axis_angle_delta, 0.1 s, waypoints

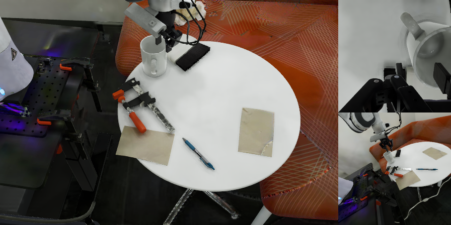R 443 190 142, -1 1 -100, -77 63 1, 45. Camera 557 -610 931, -7 56 -82, 99 12 0

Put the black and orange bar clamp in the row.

position: -4.5 -7.7 1.8; rotation: -0.12 -0.09 -0.99 5.7; gripper: 4.4
